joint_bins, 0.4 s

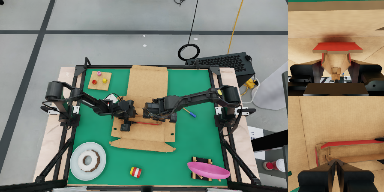R joints 2 113 80 -46 1 97, -9 -54 61, 2 20 -98, 10 97 21, 0. L joints 3 103 35 23 5 6, 2 68 15, -6 -70 -71, 100 -9 1, 45. Camera -284 9 1012, 40 1 -91, 1 -100 -1

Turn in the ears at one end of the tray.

128 138 126 134 126 128 0 128 128 128 128 128 128 128
